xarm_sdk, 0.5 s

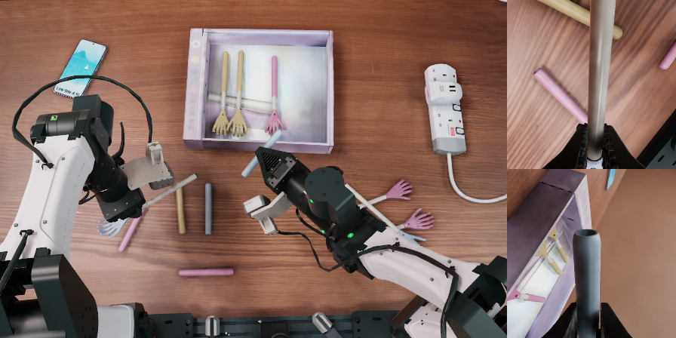R 307 12 142, 72 61 -33, 5 42 90, 12. L 217 248 113, -22 -16 -96, -84 -47 27, 8. Camera 40 30 906, 30 0 -95, -2 -100 -1
right.set_servo_cartesian([306.9, 11.6, 141.7, 109.9, 15.9, 136.0])
right.set_gripper_position(114)
left.set_servo_cartesian([217.1, 247.9, 113.1, 164.2, -1.7, -60.1])
left.set_gripper_position(78)

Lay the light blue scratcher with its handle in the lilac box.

right.set_servo_cartesian([306.8, 11.5, 141.2, 109.9, 15.8, 136.0])
right.set_gripper_position(0)
left.set_servo_cartesian([165.9, 145.0, 129.9, 155.9, 4.7, -44.4])
left.set_gripper_position(0)
